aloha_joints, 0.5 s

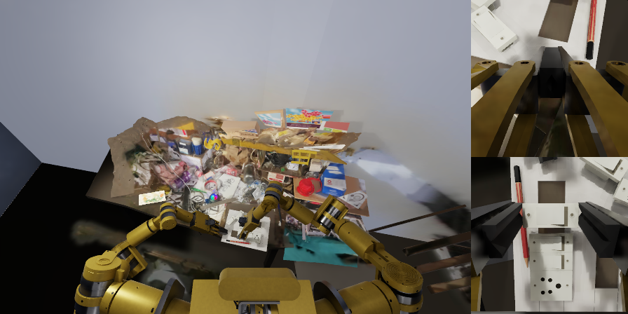R joints -33 89 43 -78 47 99 -9, 365 11 58, 7 30 -95, 98 -21 0, 55. L joints 52 68 -46 -100 -59 73 24, 377 96 21, 2 -67 -74, -100 -3 0, 0. Camera -103 50 1198, 66 -1 -75, 0 -100 1
[0.911, 1.194, -0.805, -1.739, -1.035, 1.279, 0.416, 0.00, -0.573, 1.547, 0.744, -1.358, 0.816, 1.728, -0.162, 0.61]

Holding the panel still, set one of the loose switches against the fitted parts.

[0.911, 1.194, -0.805, -1.739, -1.035, 1.279, 0.416, 0.00, -0.595, 1.535, 0.734, -1.367, 0.808, 1.707, -0.164, 0.54]
